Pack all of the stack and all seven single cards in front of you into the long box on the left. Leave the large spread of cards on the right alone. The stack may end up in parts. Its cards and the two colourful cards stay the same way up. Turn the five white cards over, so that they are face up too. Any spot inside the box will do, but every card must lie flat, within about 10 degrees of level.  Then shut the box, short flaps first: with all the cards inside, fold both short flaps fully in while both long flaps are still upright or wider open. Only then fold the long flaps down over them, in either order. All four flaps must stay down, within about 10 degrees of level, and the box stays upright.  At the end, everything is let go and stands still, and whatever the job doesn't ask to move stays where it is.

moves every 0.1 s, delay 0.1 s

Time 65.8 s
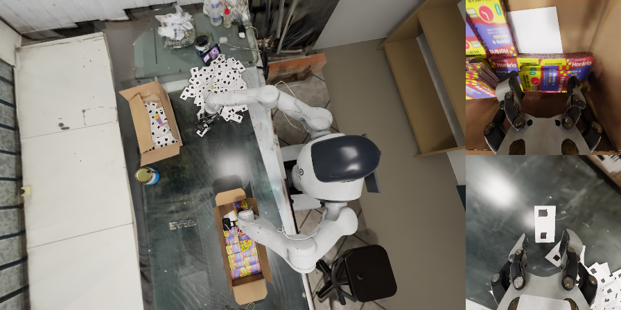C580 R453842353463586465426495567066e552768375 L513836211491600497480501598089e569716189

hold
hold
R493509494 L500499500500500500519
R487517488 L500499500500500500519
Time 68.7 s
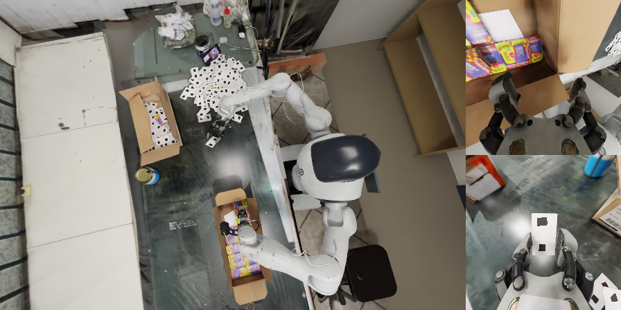C580 R471818319457543421414507551048e570769393 L513797221493589544489455589107e587709172

R535462455479492510490e515511507 L493475532530504501500
R535462455478492509490 L492480535530504501500
R536462455478492509490 L492484537530504501500
R534461455478492510490 L492485538530504501500
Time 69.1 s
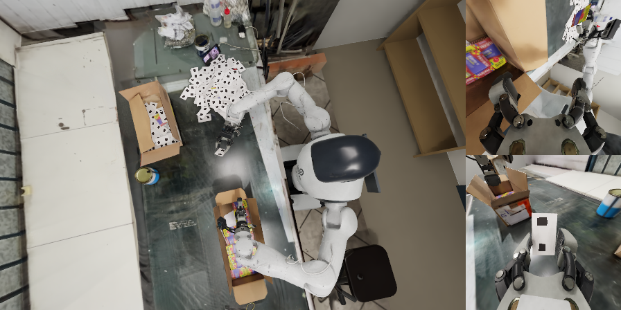C580 R485802300463510408408508538048e575773395 L510785234495561579496421561107e584720165

R536462454479491509490 L493485538529505500500
R536461453479492509490 L493486539529505500500
R536460454478492509490 L493488535526504500500
R536461454478491509490e488530478 L495491530523504500500
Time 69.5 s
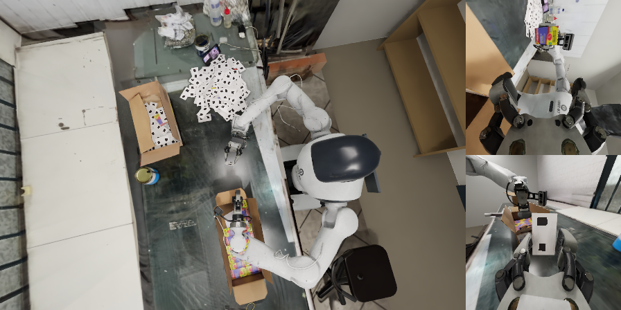C580 R500785282474476406404504526048e573779392 L508776249501522598500402522107e576733166

R524472458481493508490e485533472 L496494521516503500500
R512481461484494506490 L497498513510502500500
R502492473491496504490 L497499505505500500500
R498495484494499502490 L498501502
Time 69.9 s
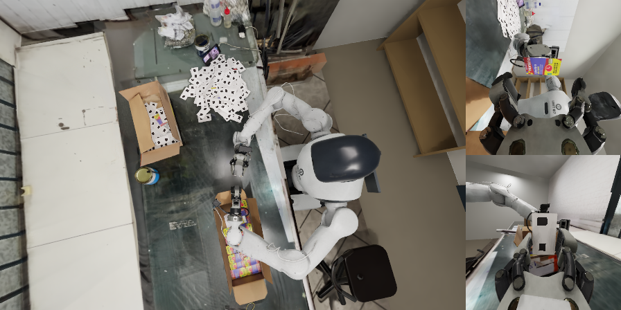C580 R509776265487453413401499516048e567789382 L507774256505501600501400501107e570742170

R496497495
R498497499
R498497501
R499497501
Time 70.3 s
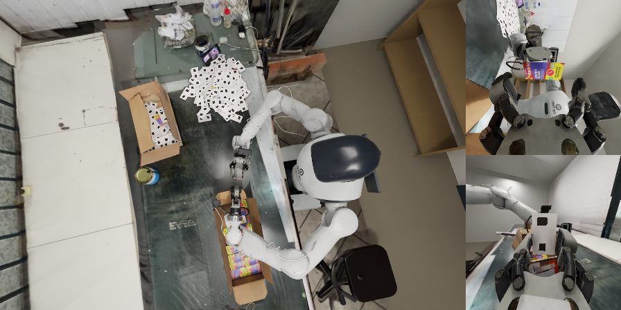C580 R509775263487449415401498516048e565792378 L506774256505501600501400501107e570742170

R499497501
R499497501
R499497500
R499498500
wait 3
L502499510500498501500
L504499521500496502500
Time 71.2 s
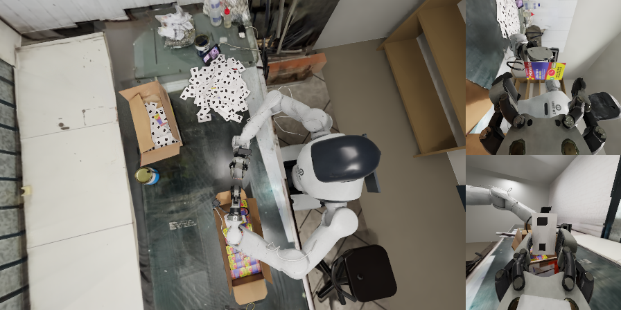C580 R509775263487449415401498516048e565791378 L506774257504500600501400500107e570742170

L507499523500498502500
L507499519500498502500
L504500511500499501462
L504500504499501500462e498492505
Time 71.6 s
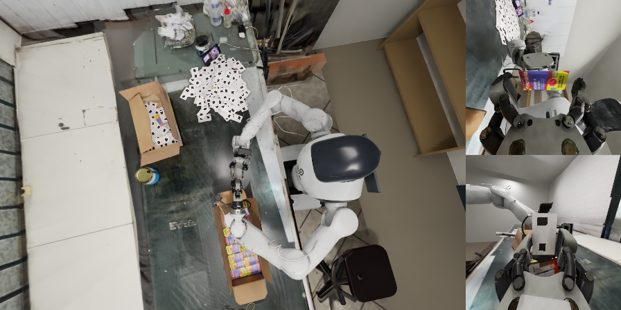C580 R509775263487449415401498516048e565791378 L507774265499500600504400500101e570740171

L501501500499500500475e498493504
L501500500499500500481
R500501500501499500519 L502500500500501500481
R500501500501500500519 L502500500500501500481
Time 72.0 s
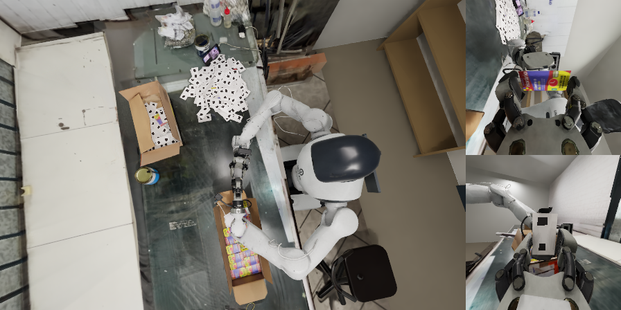C580 R509774263488449415401498515049e565791379 L507774265499500600504400500090e570738171

R501502513500500500515 L501504491494499500490
R504502526 L501508482488498499490
R499511521512501498491 L502511468480496499490
R496518510522501496491 L504515459474496498490
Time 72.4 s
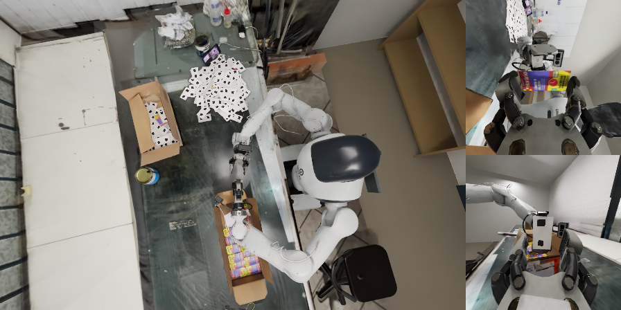C580 R509776268487452413401499515064e567789382 L508777260497513599502401514090e573733170

R495518502526501496484 L504513455473495498490
R494520497527501495488 L504513455473495499490
R494520495527500495483 L504513455473495499490
R494520495527500496488e494488500 L503513455473495498490
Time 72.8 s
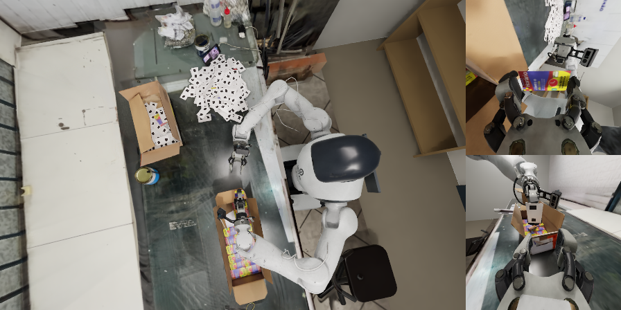C580 R506787268483489402401501517045e569780388 L510784244492551585497414551090e582720167

R493519494527500496483e490490496 L504514456472496498490
R493517493527500496488 L505516458472496498490
R493517493527500496483 L504520463473495498490
R493519493527500496488 L504525466472495498490e500484516
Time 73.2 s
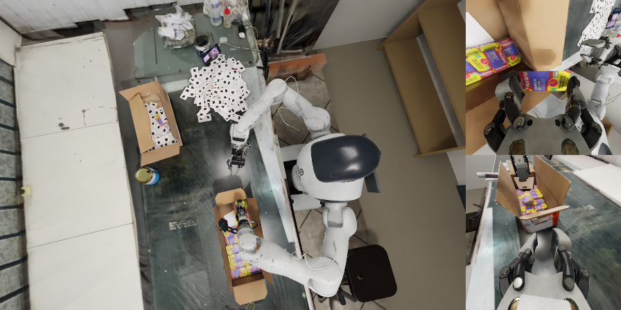C580 R503798266483532407402502518024e563775386 L511792227489581557490442581089e587709171

R493519493527500495486 L506531472472496497490e493488520
R494517492527500495491 L506534477473496497490
R496518485520500497489 L506538480473496497490
R498520479512500499494e481504470 L506541481472496497490
